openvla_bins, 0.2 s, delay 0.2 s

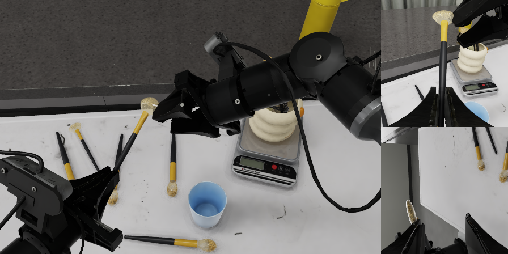R -31 -13 526, -83 24 50, 55 44 71, 38. L -113 71 492, 49 -52 70, 87 37 -34, 5. Camera 717, 0 -59 -81

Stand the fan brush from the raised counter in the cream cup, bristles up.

129 128 128 128 128 128 97 128 128 128 128 128 128 0
